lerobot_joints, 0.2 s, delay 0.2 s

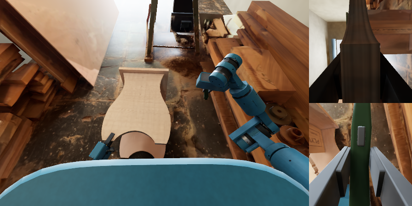R joints 145 -88 46 93 21 -118 -119, 548 -292 713, 39 -9 -92, -24 -97 0, 21. L joints -58 -86 117 -89 -3 -32 105, 381 250 497, 91 -41 -1, 0 2 -100, 23. Torso joints 16. Base. Camera 65 -1 1263, 59 -1 -81, -2 -100 -1
{"right_j1.pos": 145.2, "right_j2.pos": -88.4, "right_j3.pos": 45.5, "right_j4.pos": 93.3, "right_j5.pos": 21.3, "right_j6.pos": -118.4, "right_j7.pos": -118.5, "right_grip.pos": 29, "left_j1.pos": -57.5, "left_j2.pos": -86.2, "left_j3.pos": 117.4, "left_j4.pos": -88.9, "left_j5.pos": -2.9, "left_j6.pos": -31.9, "left_j7.pos": 104.6, "left_grip.pos": 32, "t1.pos": 16.4, "forward.pos": 0.0, "left.pos": 0.0, "turn_left.pos": 0.0}

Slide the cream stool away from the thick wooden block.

{"right_j1.pos": 146.1, "right_j2.pos": -87.7, "right_j3.pos": 47.0, "right_j4.pos": 93.5, "right_j5.pos": 21.0, "right_j6.pos": -120.7, "right_j7.pos": -116.7, "right_grip.pos": 0, "left_j1.pos": -58.2, "left_j2.pos": -84.1, "left_j3.pos": 117.3, "left_j4.pos": -88.4, "left_j5.pos": -3.5, "left_j6.pos": -32.9, "left_j7.pos": 102.9, "left_grip.pos": 23, "t1.pos": 16.4, "forward.pos": 0.0, "left.pos": 0.0, "turn_left.pos": 0.0}
